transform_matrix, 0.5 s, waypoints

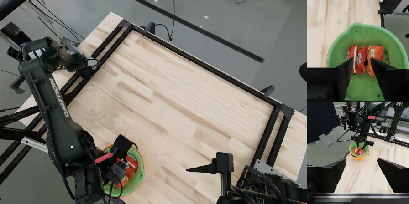R -154 -148 327, -36 72 -60, 89 45 -1, 79. L -233 31 135, -1 -43 -90, -100 2 0, 39. Camera -119 -28 703, 24 16 -96, 54 -84 0
right matrix: -0.264 0.894 -0.362 -0.154 0.536 0.448 0.715 -0.148 0.802 -0.006 -0.598 0.327; gripper: 0.079
left matrix: -0.015 -1.000 -0.005 -0.233 -0.900 0.016 -0.435 0.031 0.435 -0.002 -0.901 0.135; gripper: 0.039

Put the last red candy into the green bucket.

right matrix: -0.263 0.894 -0.363 -0.154 0.537 0.448 0.715 -0.148 0.801 -0.007 -0.598 0.327; gripper: 0.080
left matrix: -0.125 -0.981 -0.145 -0.213 -0.821 0.184 -0.541 0.070 0.558 0.052 -0.829 0.211; gripper: 0.040
